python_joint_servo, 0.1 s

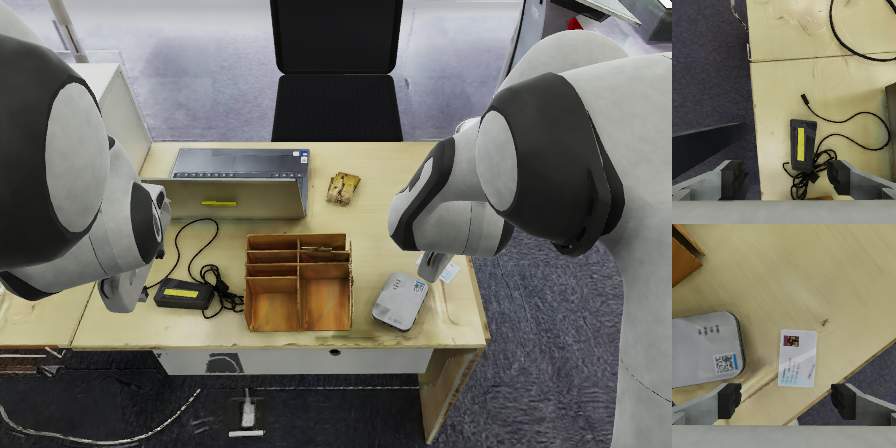R joints 13 34 -9 -127 15 161 -16, 540 -222 65, 2 0 -100, 80 -61 1, 78. L joints -28 15 33 -146 -19 159 -18, 448 316 147, 2 2 -100, 100 -9 1, 73. Camera -1 5 807, 65 -1 -76, -1 -100 1
right.servo_j([0.233, 0.601, -0.150, -2.210, 0.270, 2.811, -0.278])
right.gripper.move(0.078)
left.servo_j([-0.496, 0.258, 0.571, -2.555, -0.337, 2.772, -0.317])
left.gripper.move(0.073)

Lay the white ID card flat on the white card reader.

right.servo_j([0.222, 0.625, -0.162, -2.159, 0.264, 2.759, -0.270])
left.servo_j([-0.535, 0.171, 0.632, -2.613, -0.241, 2.734, -0.362])
left.gripper.move(0.074)
